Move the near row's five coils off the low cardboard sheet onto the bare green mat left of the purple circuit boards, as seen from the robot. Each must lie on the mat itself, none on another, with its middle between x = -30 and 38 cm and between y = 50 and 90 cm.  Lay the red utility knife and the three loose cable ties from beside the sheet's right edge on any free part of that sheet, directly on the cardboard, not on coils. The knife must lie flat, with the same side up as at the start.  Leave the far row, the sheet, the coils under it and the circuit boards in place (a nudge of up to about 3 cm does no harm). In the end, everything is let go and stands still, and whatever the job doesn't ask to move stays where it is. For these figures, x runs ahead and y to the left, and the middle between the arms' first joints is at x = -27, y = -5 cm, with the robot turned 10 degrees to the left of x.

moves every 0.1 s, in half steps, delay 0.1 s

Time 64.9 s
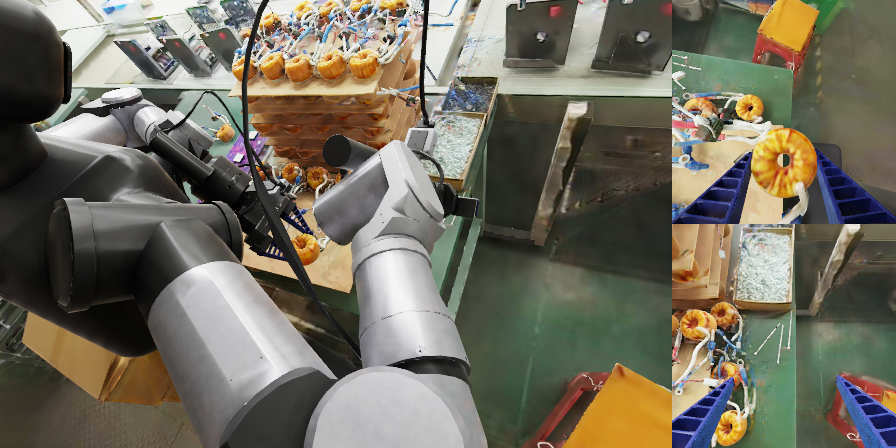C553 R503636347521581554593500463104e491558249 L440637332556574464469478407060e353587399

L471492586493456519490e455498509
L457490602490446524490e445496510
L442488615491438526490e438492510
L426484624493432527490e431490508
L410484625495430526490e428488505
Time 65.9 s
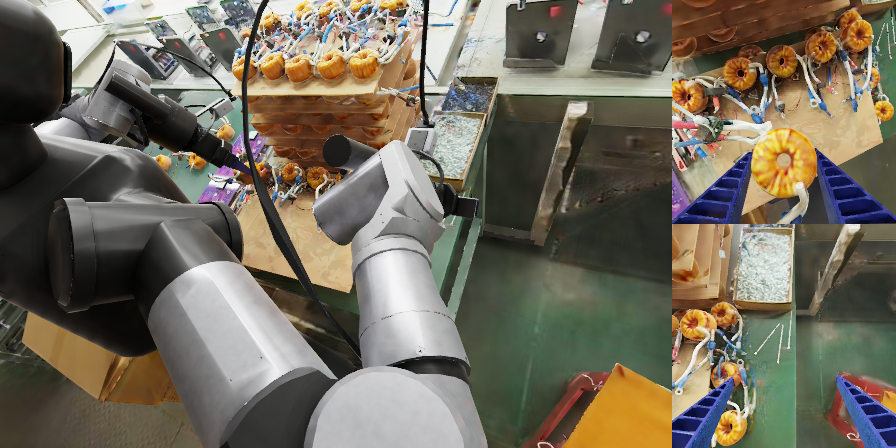C553 R503636347521581554593500463104e491558249 L402629386534593512577480440060e323581402

L428484544505464511490e467488493
L455492526504480507490e480492496
L482500510501492504490e493498498
L494502502
L496502499
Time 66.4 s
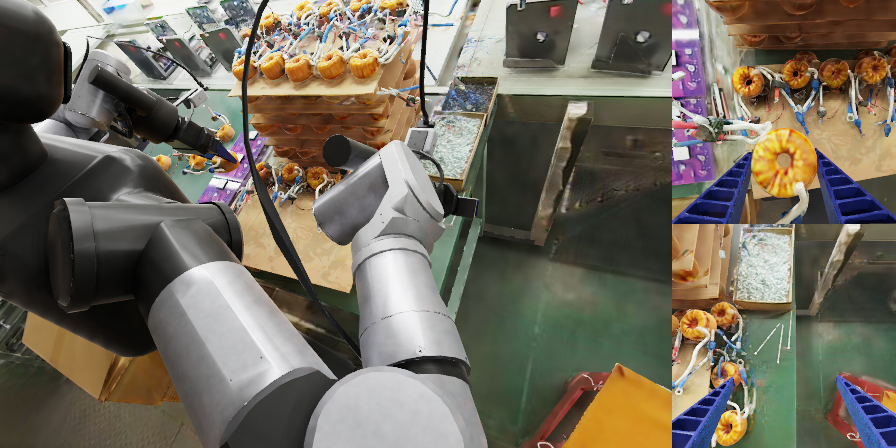C553 R503636347521581554593500463104e491558249 L390626394524595521590487458060e316578401

L496502501
L496502501
L496502501
L496502501
L496502501
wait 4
L497506505498496501490e495502497
L488520522498482499490e481508491
L474540545499462498490e463516480
L452560564499446498490e447520470
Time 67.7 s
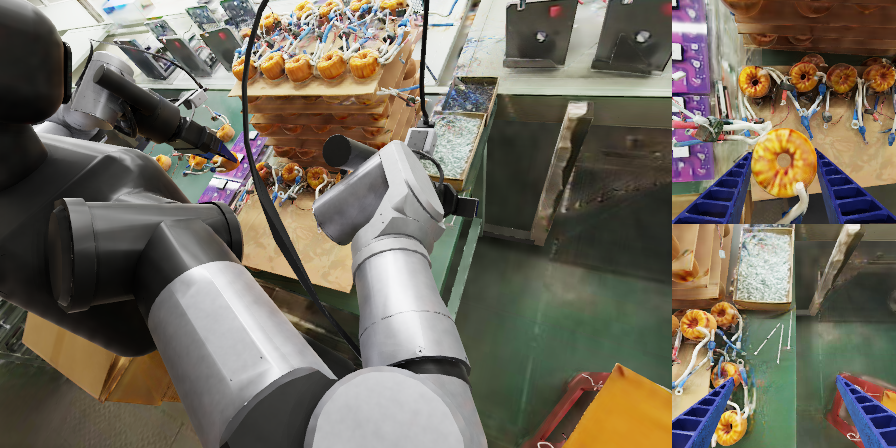C553 R503636347521581554593500463104e491558249 L387629398522595523594486468060e313579399

L424580575500436500490e434520459
L389594583506428505490e425516451
L355602581512428511490e423510444
L323602571515430516490e424500439
L296596559519434521490e427490436
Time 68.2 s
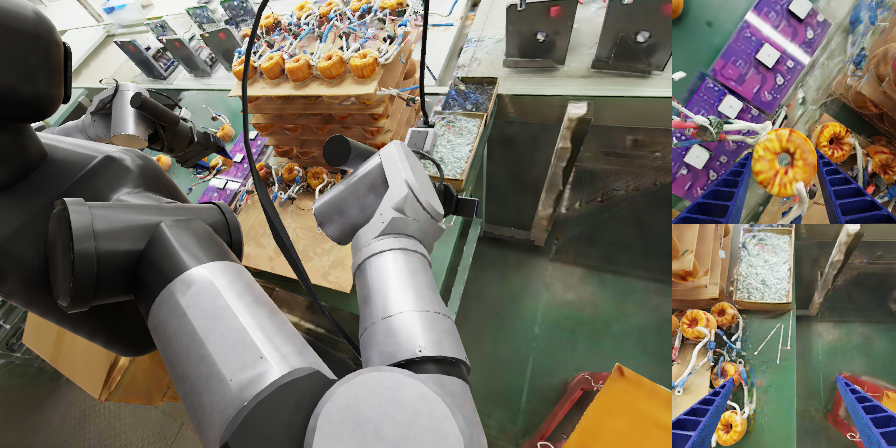C553 R503636347521581554593500463104e491558249 L360651419500593538596489527060e296582388

L282580540522444525490e433482436
L282562519523456527490e440474439
L295542505521466527490e451468448
L319526495518478526490e462468457
L351512490515486523490e471470465
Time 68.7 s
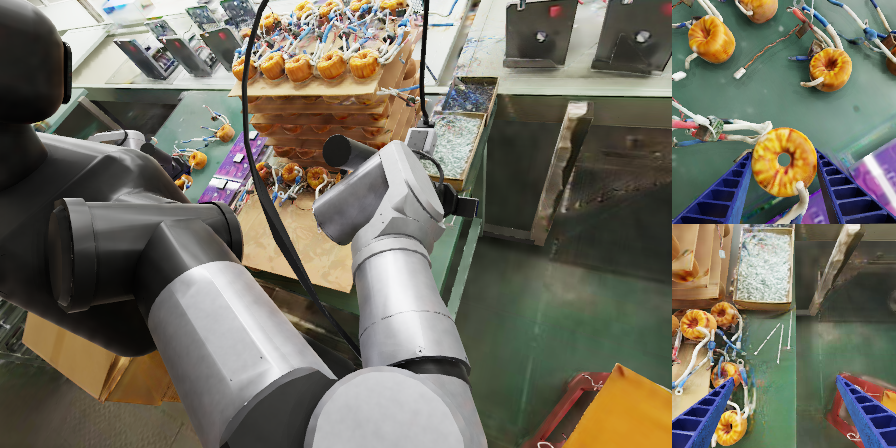C553 R503636347521581554593500463104e491558249 L307667428463579549577497564060e281577373

L392504486511492517490e481478477
L437500492505496511490e490486486
L475502495e496494495
L496500501
hold
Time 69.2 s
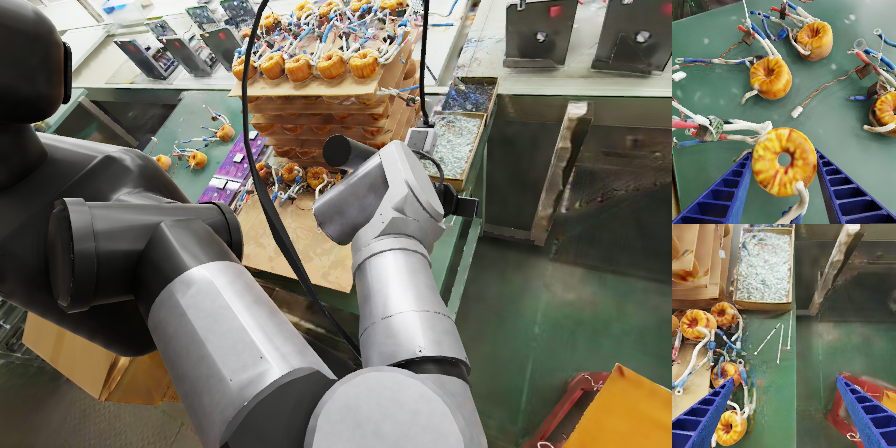C553 R503636347521581554593500463104e491558249 L288668426452571551573500568060e277573369

L501498504
L501498504
L501498504
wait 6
L500512500
L500526500
L501542498
L499548498
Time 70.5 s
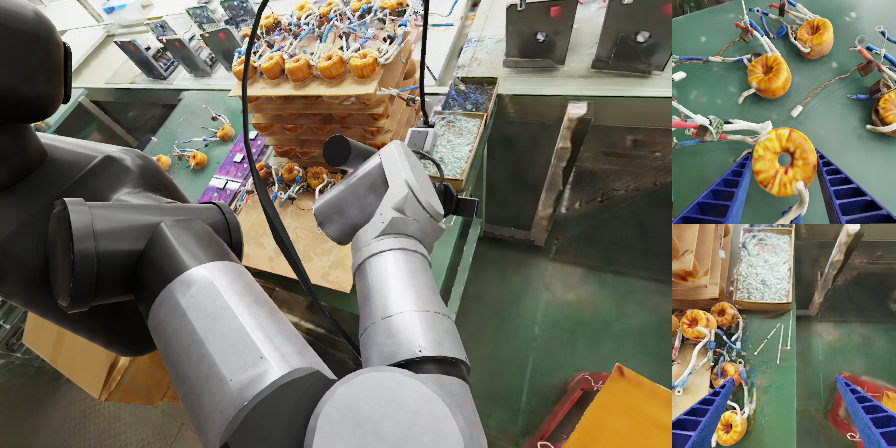C553 R503636347521581554593500463104e491558249 L288672426452571552573500568060e277576368

L499538498
L500524500
L502514501
L502510499
L502506499500500500526
